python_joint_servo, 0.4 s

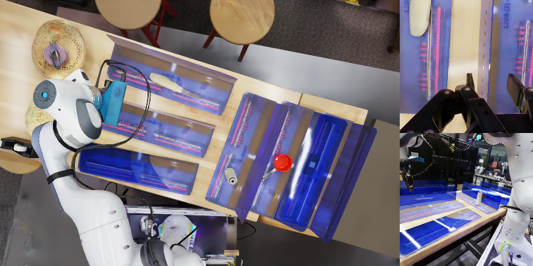R joints 14 23 7 -89 -12 103 -51, 607 185 137, -10 -19 -98, -96 27 4, 46. Camera 650 -110 1101, -16 0 -99, 0 -100 0
arm.servo_j([0.250, 0.401, 0.130, -1.557, -0.205, 1.803, -0.883])
arm.gripper.move(0.046)

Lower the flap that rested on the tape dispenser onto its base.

arm.servo_j([0.256, 0.411, 0.127, -1.539, -0.201, 1.795, -0.883])
arm.gripper.move(0.045)
